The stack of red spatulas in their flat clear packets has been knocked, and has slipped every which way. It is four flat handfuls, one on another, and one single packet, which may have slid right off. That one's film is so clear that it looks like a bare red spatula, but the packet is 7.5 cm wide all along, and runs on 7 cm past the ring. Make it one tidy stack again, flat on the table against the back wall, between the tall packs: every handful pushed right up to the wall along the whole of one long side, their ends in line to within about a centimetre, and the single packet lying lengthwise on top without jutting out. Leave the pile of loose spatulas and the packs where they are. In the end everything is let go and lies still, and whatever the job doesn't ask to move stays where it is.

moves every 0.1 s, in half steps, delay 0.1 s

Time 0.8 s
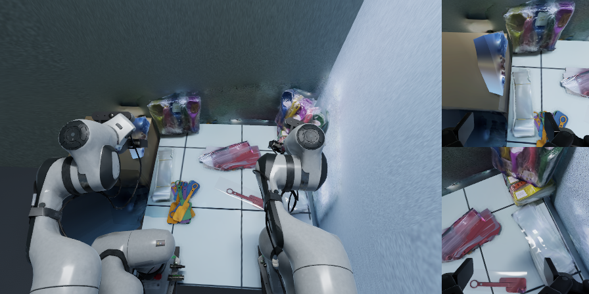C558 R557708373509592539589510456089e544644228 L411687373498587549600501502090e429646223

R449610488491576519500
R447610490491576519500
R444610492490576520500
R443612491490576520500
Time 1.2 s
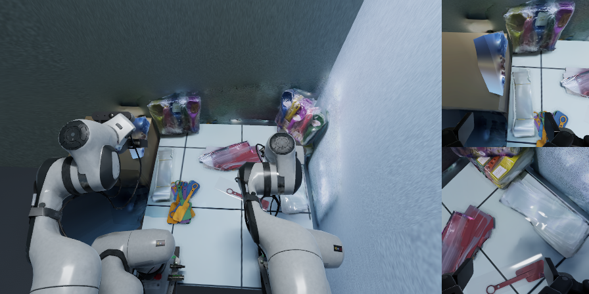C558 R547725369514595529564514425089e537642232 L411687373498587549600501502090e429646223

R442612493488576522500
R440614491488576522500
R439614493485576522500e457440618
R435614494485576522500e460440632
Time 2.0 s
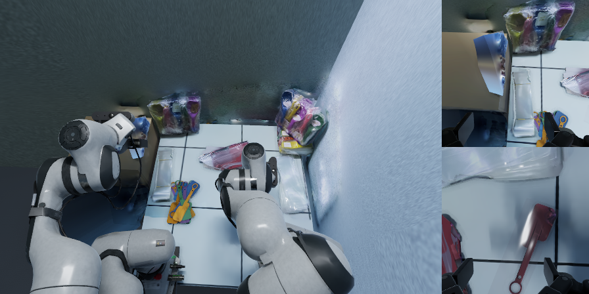C558 R530759364511599508491509401089e528627261 L411687373498587549600501502090e429646223

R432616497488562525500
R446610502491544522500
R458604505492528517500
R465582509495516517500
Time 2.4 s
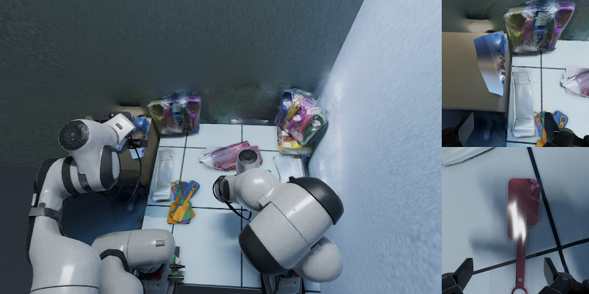C558 R523776362507600502464504407089e530621286 L411687373498587549600501502090e429646223

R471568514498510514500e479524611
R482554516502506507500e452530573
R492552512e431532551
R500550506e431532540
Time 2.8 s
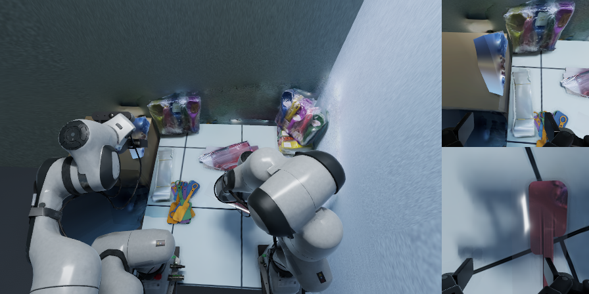C558 R519782363499600500458500409089e535621302 L411687373498587549600501502090e429646223

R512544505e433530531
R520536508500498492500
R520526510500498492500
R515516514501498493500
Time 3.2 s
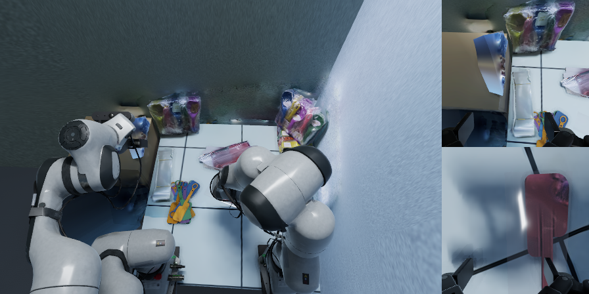C558 R518786362497600500457499410089e531623305 L411687373498587549600501502090e429646223

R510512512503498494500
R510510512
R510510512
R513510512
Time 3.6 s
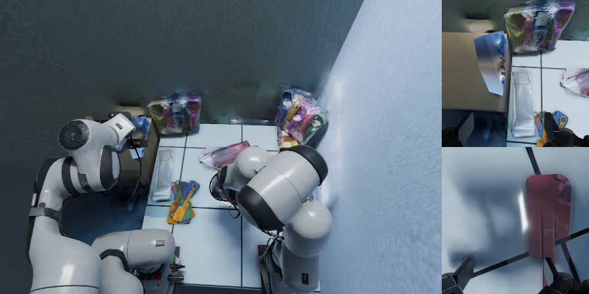C558 R518787362498600500458499409089e529624306 L411687373498587549600501502090e429646223

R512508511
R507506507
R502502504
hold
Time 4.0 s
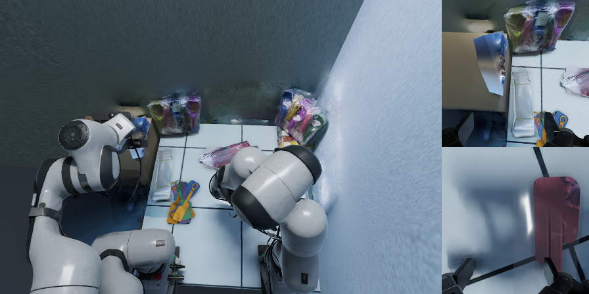C558 R519788363500600501458501409090e526625306 L411687373498587549600501502090e429646223

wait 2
R501494499
R501488499
R491478495
R480468487
R453472468
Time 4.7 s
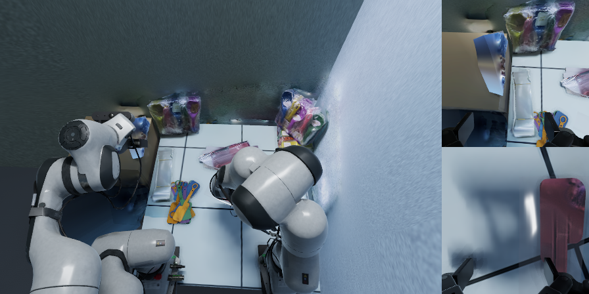C558 R520787366502600502459503409090e526625306 L411687373498587549600501502090e429646223

R434478448495502506500
R438488438492502509500
R448496439490502507500
R458500445490502507500e519490485
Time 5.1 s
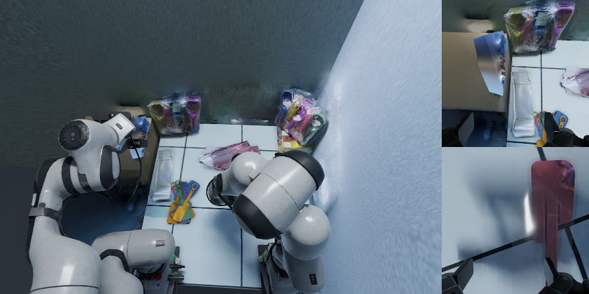C558 R513784365503600504459505409090e526624302 L411687373498587549600501502090e429646223

R461500448490504507500
R465500452492504506500
R470506459492502506500
R476510461493504505500
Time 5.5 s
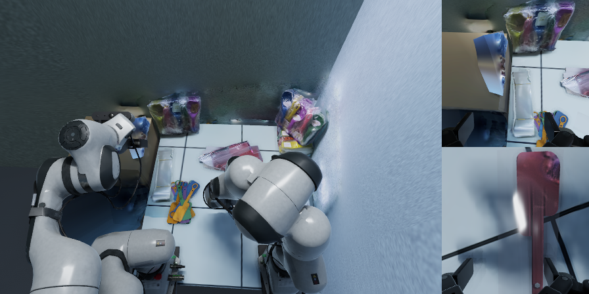C558 R509785361502600504460504409090e526624300 L411687373498587549600501502090e429646223

R480514468493504505500
R491516481494502503500
R498516490
R501512496
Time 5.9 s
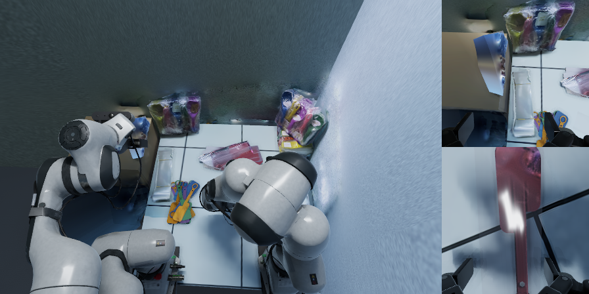C558 R506787357500600502458502409090e524625300 L411687373498587549600501502090e429646223

R500508497
R497504497
R496500496
R496498496
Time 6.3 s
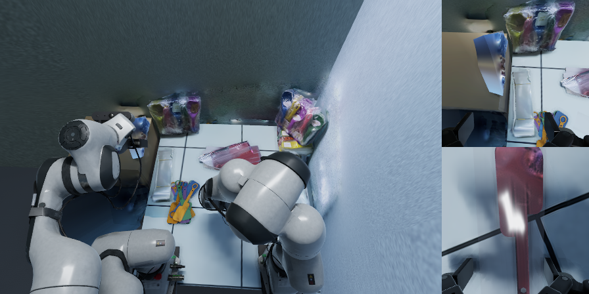C558 R507789357501600501458502409090e521626301 L411687373498587549600501502090e429646223

R496498496
R496496496
R496496496
R496496496e503498494
